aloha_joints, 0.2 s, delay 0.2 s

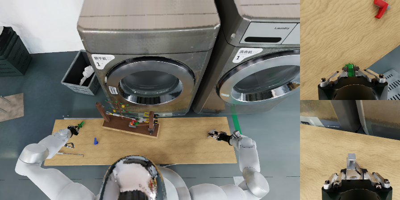R joints -45 34 -3 41 44 -3 -56, 454 -503 136, 52 50 -70, 47 -85 -26, 32. L joints -10 -32 106 -56 100 8 -6, 535 553 136, 56 -2 -83, 48 82 30, 12. Camera 41 -41 1491, 47 1 -88, -3 -100 -2
[-0.172, -0.566, 1.851, -0.973, 1.748, 0.134, -0.104, 0.12, -0.779, 0.601, -0.061, 0.708, 0.771, -0.049, -0.976, 0.33]

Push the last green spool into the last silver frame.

[-0.172, -0.566, 1.851, -0.973, 1.748, 0.134, -0.104, 0.00, -0.770, 0.612, -0.065, 0.689, 0.763, -0.039, -0.983, 0.00]
